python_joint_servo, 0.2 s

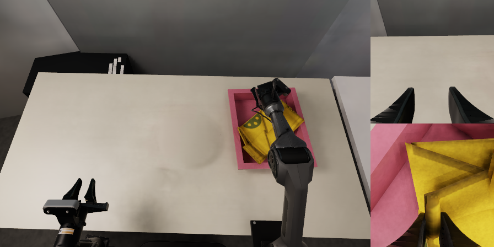R joints 5 143 -120 -21 62 67, 544 -333 50, 23 -32 -92, -81 -59 0, 12. L joints 7 9 -3 1 16 0, 188 299 185, 96 2 -28, 1 -100 -1, 33. Camera 62 -5 887, 43 1 -90, 3 -100 0
right.servo_j([0.081, 2.497, -2.087, -0.368, 1.075, 1.166])
right.gripper.move(0.012)
left.servo_j([0.117, 0.156, -0.052, 0.020, 0.274, -0.007])
left.gripper.move(0.033)

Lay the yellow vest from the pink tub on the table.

right.servo_j([0.076, 2.296, -1.926, -0.362, 1.008, 1.119])
right.gripper.move(0.000)
left.servo_j([0.129, 0.211, -0.088, 0.024, 0.298, 0.006])
left.gripper.move(0.032)
